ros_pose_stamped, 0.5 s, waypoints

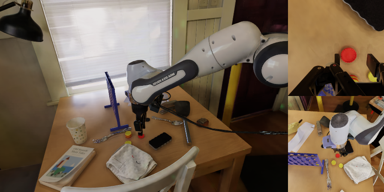R 769 -68 43, -1 1 -100, -23 97 1, 50. Camera 418 521 595, 43 -77 -47, -89 -45 -7
pose: {position: {x: 0.7691, y: -0.0681, z: 0.0430}, orientation: {x: 0.117, y: -0.993, z: -0.007, w: 0.003}}
gripper: {position: 0.0503}

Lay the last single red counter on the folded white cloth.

pose: {position: {x: 0.7766, y: -0.0693, z: 0.0163}, orientation: {x: 0.127, y: -0.992, z: -0.001, w: 0.001}}
gripper: {position: 0.0498}
